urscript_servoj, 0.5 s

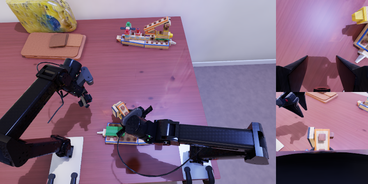R joints 81 70 52 -24 31 25, 139 19 186, 61 55 -57, 67 -74 -1, 31. L joints -17 75 65 -69 11 40, 227 207 156, 14 -22 -96, -83 -55 1, 49. Camera -110 -43 851, 47 2 -88, 4 -100 0
servoj([1.4096, 1.2252, 0.9142, -0.4188, 0.5403, 0.4416]) # right
rq_move(164) # right
servoj([-0.2892, 1.3077, 1.1349, -1.2089, 0.1979, 0.6896]) # left
rq_move(111) # left

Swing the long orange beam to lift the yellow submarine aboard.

servoj([1.2810, 1.1518, 0.8437, -0.3046, 0.1209, 0.0777]) # right
rq_move(255) # right
rq_move(110) # left
